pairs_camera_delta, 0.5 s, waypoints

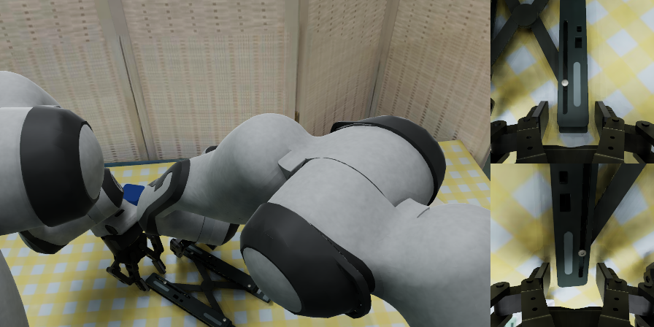R -143 198 958, -31 64 70, -55 47 -69, 44. L -213 256 894, 43 82 37, -55 56 -62, 44. Camera 798, -4 -76 -65

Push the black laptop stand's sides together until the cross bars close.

R: position x=+0 y=-2 z=+0 rotation rx=-0.1 ry=-0.1 rz=+0.0 grip=+1 | L: position x=+0 y=+1 z=-4 rotation rx=-0.2 ry=+0.0 rz=+0.0 grip=-1
